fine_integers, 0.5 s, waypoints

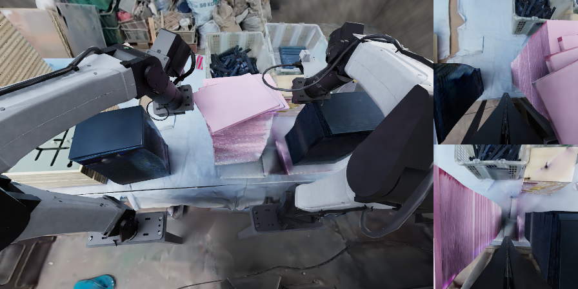R 329 -294 352, 43 9 -90, 8 -99 -6, 0. L 301 65 359, 44 -15 -88, -2 -99 16, 0. Camera -66 -2 765, 50 -6 -86, -7 -100 3
32893,-29409,35246,-29860,-976,-6814,0,30099,6498,35916,29052,277,6834,0

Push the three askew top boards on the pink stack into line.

34182,-26969,37277,-29394,-1185,-6825,27,30044,6350,36333,28822,203,6891,0
